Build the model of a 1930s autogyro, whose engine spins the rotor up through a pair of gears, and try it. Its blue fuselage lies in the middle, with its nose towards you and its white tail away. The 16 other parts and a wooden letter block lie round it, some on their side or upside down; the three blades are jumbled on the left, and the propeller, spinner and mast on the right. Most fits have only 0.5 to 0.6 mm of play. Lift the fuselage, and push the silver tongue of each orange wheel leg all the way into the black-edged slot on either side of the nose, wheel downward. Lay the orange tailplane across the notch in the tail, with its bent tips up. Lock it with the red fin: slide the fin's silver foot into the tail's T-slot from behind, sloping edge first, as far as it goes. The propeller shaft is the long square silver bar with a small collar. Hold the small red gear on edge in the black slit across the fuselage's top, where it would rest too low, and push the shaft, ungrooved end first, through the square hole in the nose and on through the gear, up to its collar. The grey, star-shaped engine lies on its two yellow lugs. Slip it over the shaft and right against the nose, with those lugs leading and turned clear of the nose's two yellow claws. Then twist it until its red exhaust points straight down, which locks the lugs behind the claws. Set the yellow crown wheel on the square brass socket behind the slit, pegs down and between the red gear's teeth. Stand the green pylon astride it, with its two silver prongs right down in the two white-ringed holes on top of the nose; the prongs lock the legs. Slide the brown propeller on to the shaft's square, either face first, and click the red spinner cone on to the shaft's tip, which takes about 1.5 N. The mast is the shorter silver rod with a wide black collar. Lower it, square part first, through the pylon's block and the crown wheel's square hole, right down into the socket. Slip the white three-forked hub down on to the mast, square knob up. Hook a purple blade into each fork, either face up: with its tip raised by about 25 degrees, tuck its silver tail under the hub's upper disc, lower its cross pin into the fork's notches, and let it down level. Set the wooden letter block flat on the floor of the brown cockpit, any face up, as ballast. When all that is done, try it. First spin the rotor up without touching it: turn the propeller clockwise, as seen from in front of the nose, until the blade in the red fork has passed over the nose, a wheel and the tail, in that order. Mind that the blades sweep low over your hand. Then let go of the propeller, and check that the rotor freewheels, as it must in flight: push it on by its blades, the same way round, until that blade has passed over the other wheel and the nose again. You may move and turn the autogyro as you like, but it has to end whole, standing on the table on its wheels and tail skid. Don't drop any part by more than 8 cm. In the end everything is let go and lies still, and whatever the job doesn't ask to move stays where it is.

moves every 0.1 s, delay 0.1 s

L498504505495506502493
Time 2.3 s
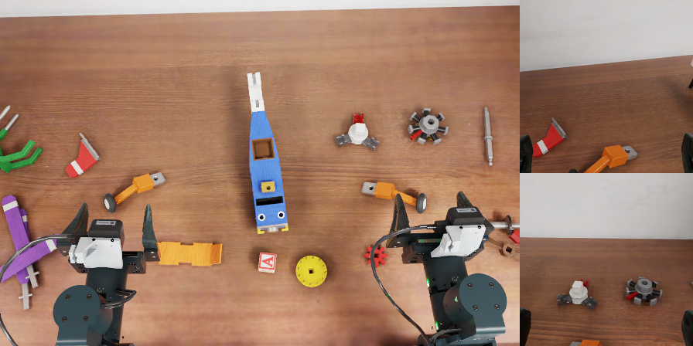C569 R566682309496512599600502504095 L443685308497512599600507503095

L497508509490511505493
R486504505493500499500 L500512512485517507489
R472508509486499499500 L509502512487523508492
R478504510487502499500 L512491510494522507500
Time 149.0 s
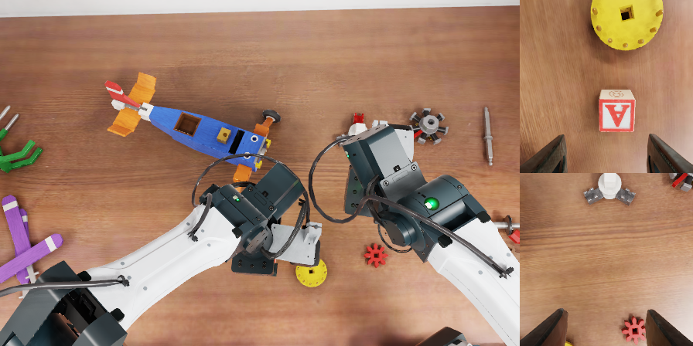C569 R544682315504588547599502488050 L503713293520598503492504400052

L500522494496502502500
L500519494496502502500
L500517494496501502500
L501517494496501502500
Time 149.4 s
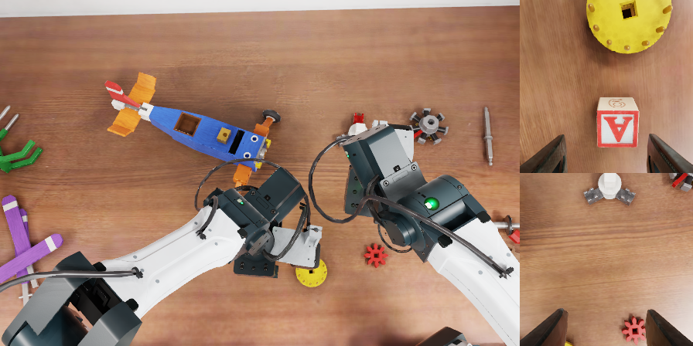C569 R544682315504588547599502488050 L504717293520598502492504400052

L501517494496501502500
L500518494496501502500
L499515494496501502500
L499512494496501502500
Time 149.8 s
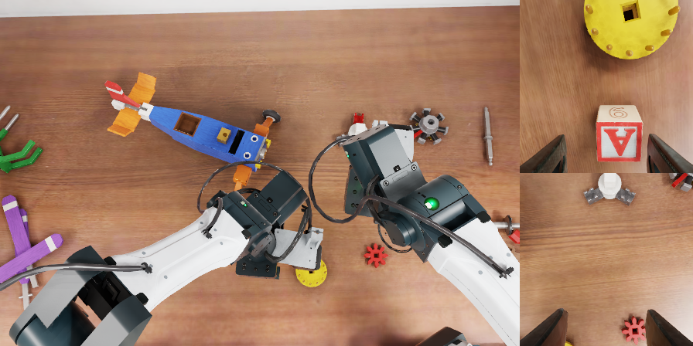C569 R544682315504588547599502488050 L504720293520598502491504400052

L499510494497501502500
L499509495497501502500
L499509495496500502500
L498509495497500502500
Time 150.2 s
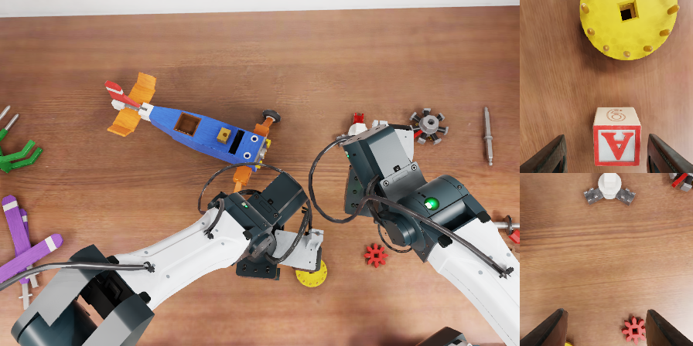C569 R544682315504588547599502488050 L504721293519598502491503400052

L499507496497500501500
L500503497498500500460
L501502498499500500460
L500501499499500500470
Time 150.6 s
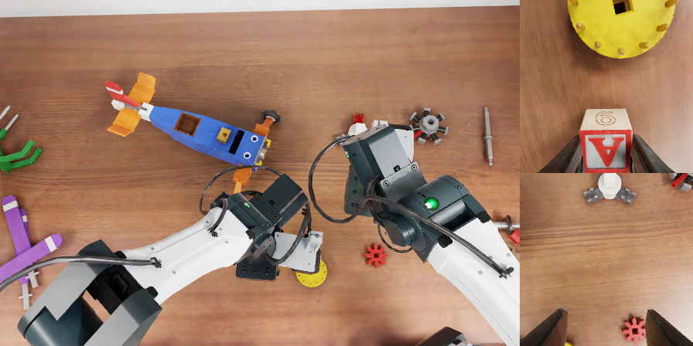C569 R544682315504588547599502488050 L504722292518598499491501400030

L500501499499500500472
L500501500500500500472
L500501500500500500472
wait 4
L500494500
L500487500
L500481501
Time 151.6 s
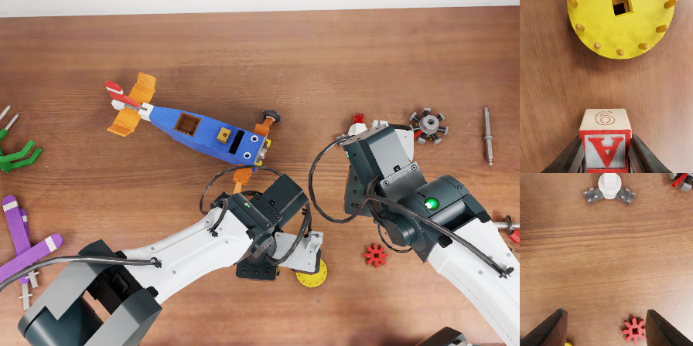C569 R544682315504588547599502488050 L504722292518598499491501400029

L502475505501499499490
L498460521504492497490
L494446536506484496490
L490440547507478495490
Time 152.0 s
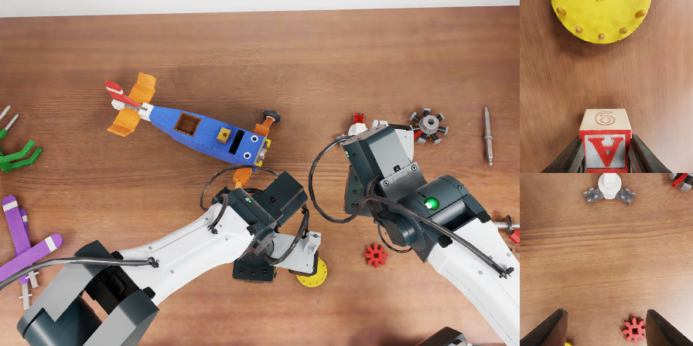C569 R544682315504588547599502488050 L501719291514599494493495400029

L487442551508475495490
L483448549507475497490
L480452547507475498490
L480456547507475498490
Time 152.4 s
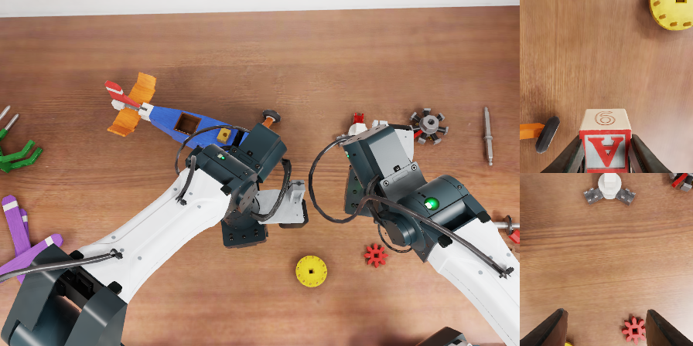C569 R544682315504588547599502488050 L496705304516599499518497402029

L478462545506475500490
L483472534505481501490
L482476534504481501490
L479476536503479501490
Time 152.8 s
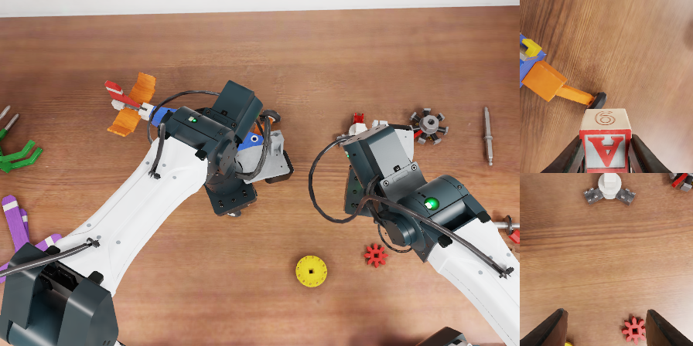C569 R544682315504588547599502488050 L490696315517598505540498409029

L481478532504483501490
L480479534505481502490
L477479535504479502490
L480481530504483502490
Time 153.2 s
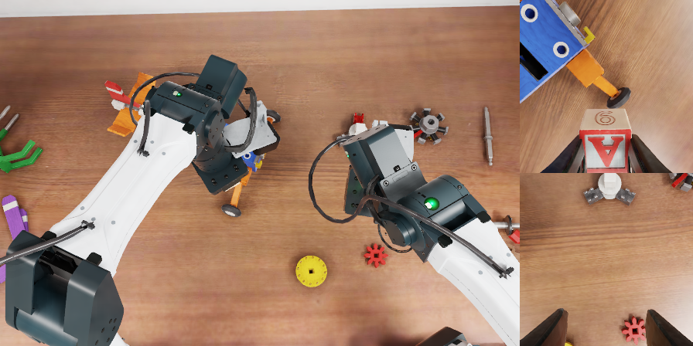C569 R544682315504588547599502488050 L485692325515599508557498418029

L478483532504481502490
L476483534503479502490
L472485542504475502490
L469486544504473503490
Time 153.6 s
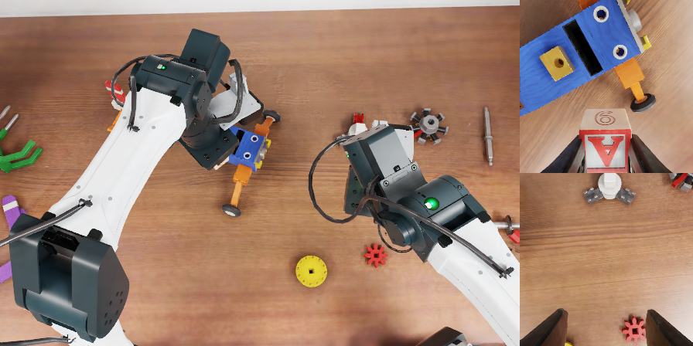C569 R544682315504588547599502488050 L481690333513599510569498428029

L469489542503473503490
L470491539503474503490
L476492529504480503490
L479495524504483503490
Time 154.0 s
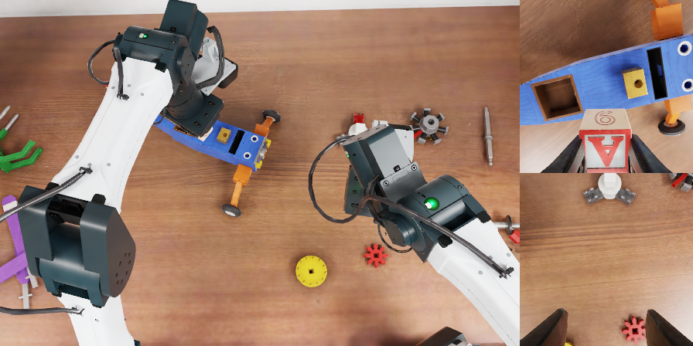C569 R544682315504588547599502488050 L473691346509599513586499450029

L482496521504485503490
L481498521503486503490
L482498520503488503490
L485493516504491502490
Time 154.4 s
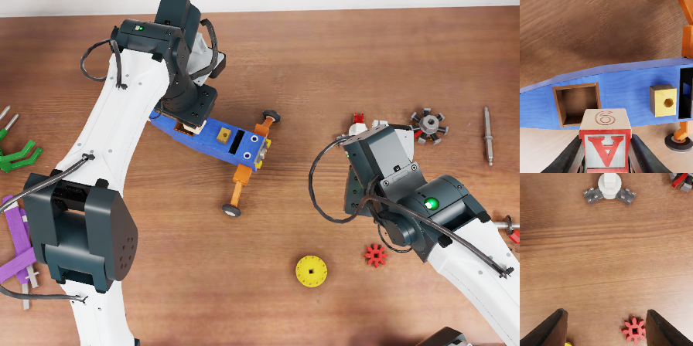C569 R544682315504588547599502488050 L470694349507599512591498459029

L488493512505494502490
L490494511505496502490
L490497508505497503490
L489500505503497503490
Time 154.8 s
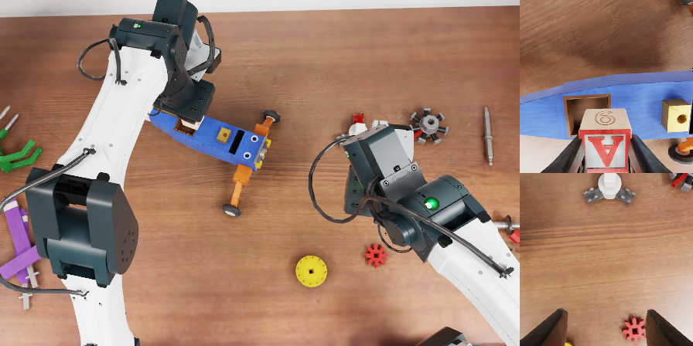C569 R544682315504588547599502488050 L470695352507599515593499462029

L488503502502497503490
L489502502502497503490
L489499502502497503490
L489495502502497503490
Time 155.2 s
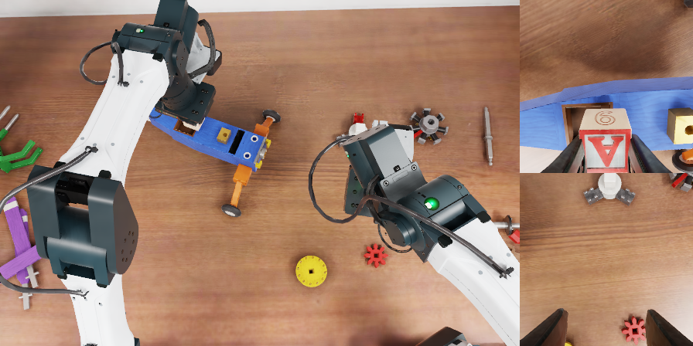C569 R544682315504588547599502488050 L470698352507599515593499463029

L489494502502497503490
L489494503502497503490
L489494503502497503490
L489494503502497503490
L491494502502498503490
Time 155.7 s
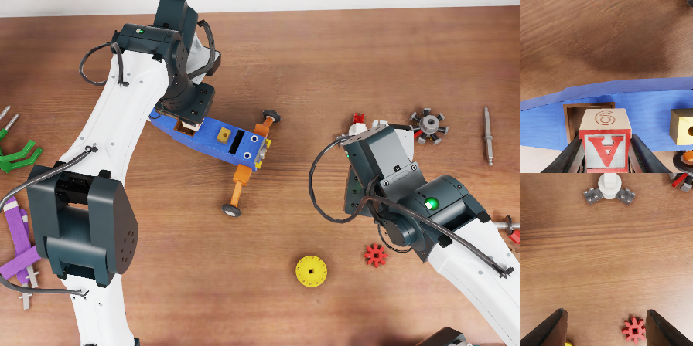C569 R544682315504588547599502488050 L468698353506599515593500464029

L494494502502499502490
L497494501
L499494501
L499494500
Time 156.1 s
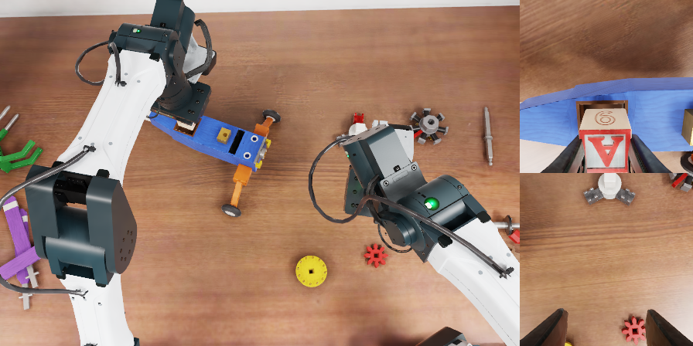C569 R544682315504588547599502488050 L467698353504599515594502465029

L500494500
L500494500
L500494500
L501495500
L501496500
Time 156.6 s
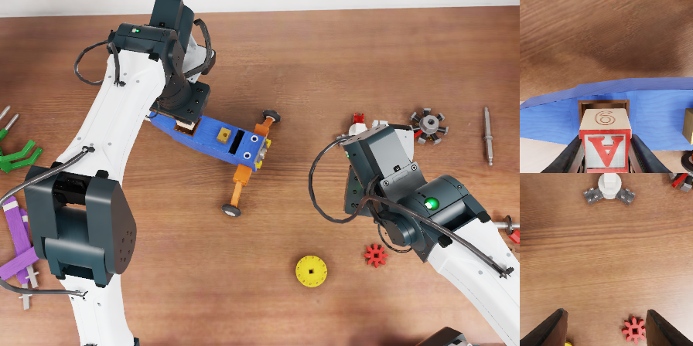C569 R544682315504588547599502488050 L467697353504599516594502465029

L501498500
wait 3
L499502499
L498505499
L498505498
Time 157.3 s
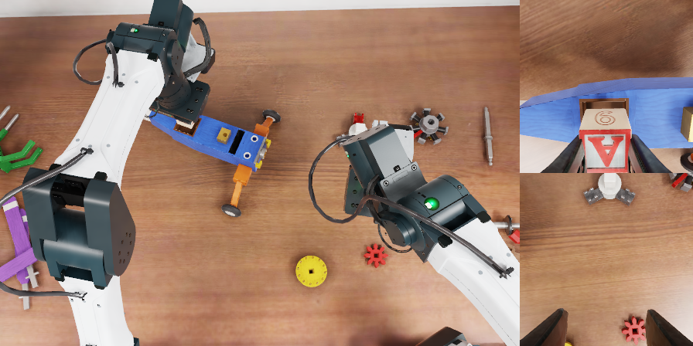C569 R544682315504588547599502488050 L467696353504598517594502465029

L498505498
L499505498
L499505499
L499505499
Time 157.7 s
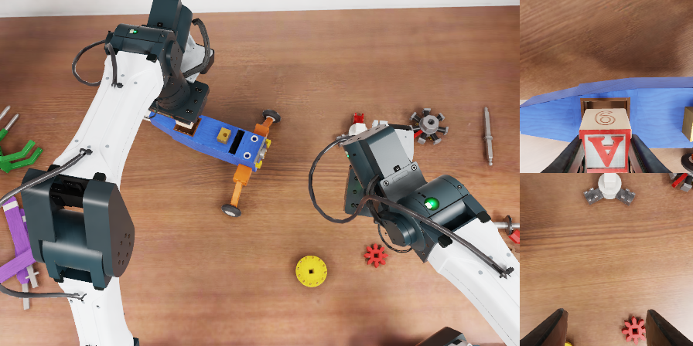C569 R544682315504588547599502488050 L466696353504598517594502465029

L499505499
L499504498
L499502499
hold
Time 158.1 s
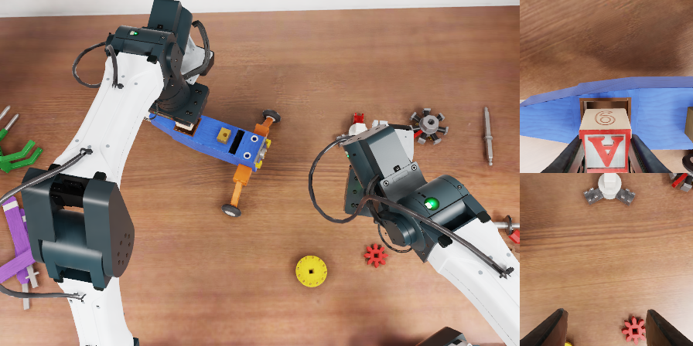C569 R544682315504588547599502488050 L466698352504599516594502465029

hold
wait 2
L501503500
L501506501
L500506499500500499490
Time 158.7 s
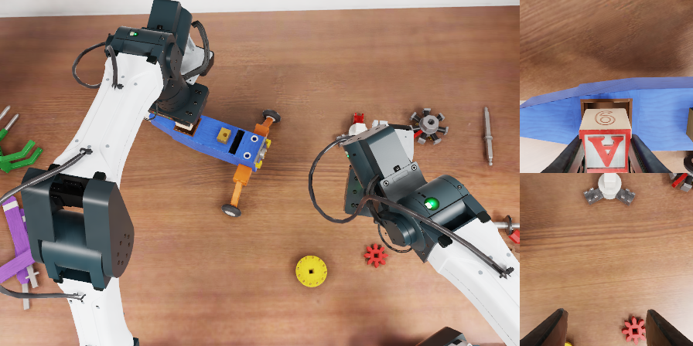C569 R544682315504588547599502488050 L466698353504598517594502465029

L500504499
L500502498
hold
hold
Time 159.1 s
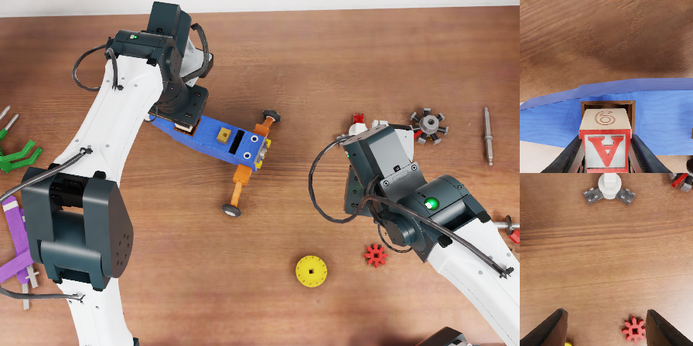C569 R544682315504588547599502488050 L466699353504598517594502465029

hold
hold
L502502500
L502504500
L501504500
L501503499
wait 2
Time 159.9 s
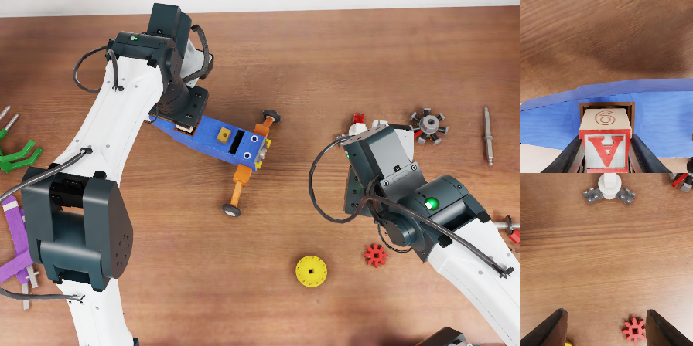C569 R544682315504588547599502488050 L466700353504598517594502465029

L501502500
L501504500
L501504500
L500503499
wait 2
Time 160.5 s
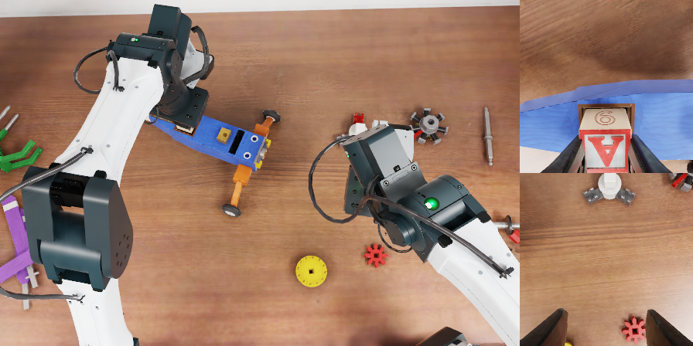C569 R544682315504588547599502488050 L466701353505598517594502465029

hold
hold
L501504500
L500507500
L500509500
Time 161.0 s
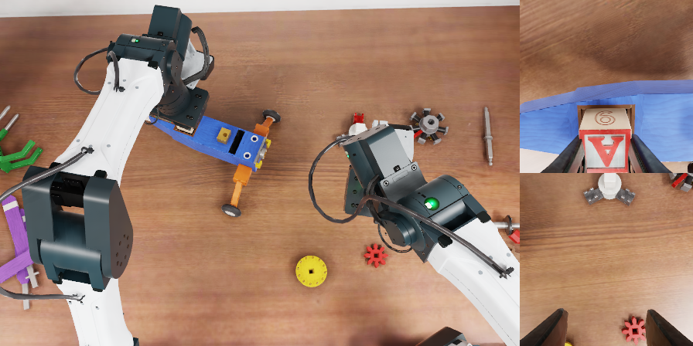C569 R544682315504588547599502488050 L466702353505598518594502465029

L500507499
L500504499
L500503499
L500502500
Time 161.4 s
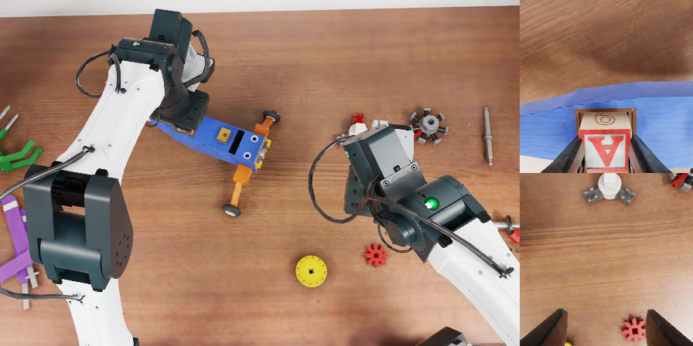C569 R544682315504588547599502488050 L466703353505598518594502465029

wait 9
L500501500499499499524
L500501500499499499524
L500501500499499500520
hold
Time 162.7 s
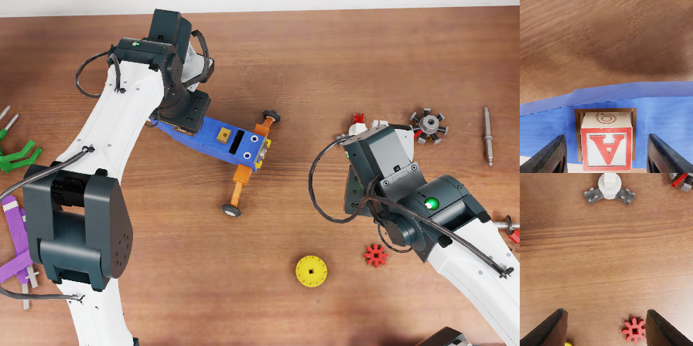C569 R544682315504588547599502488050 L466703353505598517594501465052

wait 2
R505512491493498500506 L500496500
R509523482486497500506 L500491500500500500500
R507523482487497500500 L500491502
R504527479484495502506 L500487502
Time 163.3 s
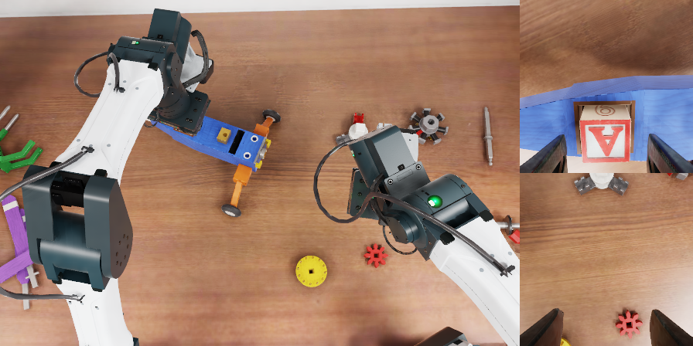C569 R547685312505592540599500487055 L466702352505599516594501465052

R505532475481493502506 L500481500
R504528479484494501500 L500482502
R503530477482493502505 L500475502504500500500
R505533474480493502505 L499468499504500500500
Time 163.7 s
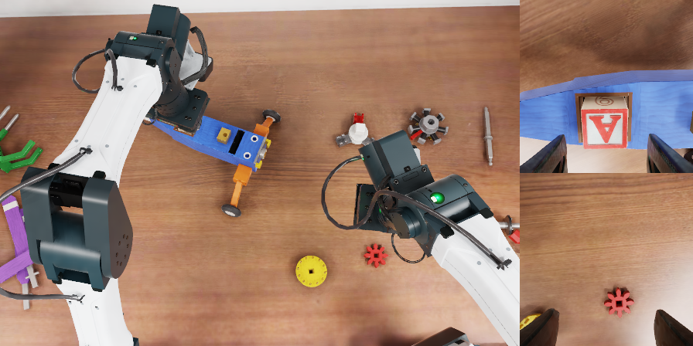C569 R550692307503596528599500490061 L466700351505599515594501465052

R504528478483494502500 L500470501504500500500
R502527478484494502500 L500475503505500500500
R501524480485494503500 L500481504506500500500
R503526478484494502500 L500484503505500500500
